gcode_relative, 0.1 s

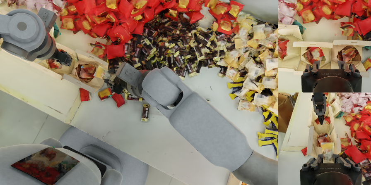R 331 66 116, 1 63 -78, 100 -2 0, 28. L 310 229 108, 5 1 -100, 8 -100 0, 53. Camera 211 -116 960, 14 7 -99, 44 -90 0

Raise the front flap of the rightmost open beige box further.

T1 G91 G1 X-0.3 Y11.7 Z-0.7 A-0.1 B-0.2 C0.1 S16.9
T2 G91 G1 X-12.5 Y1.5 Z0.6 A0.0 B-0.1 C-0.2 S52.2
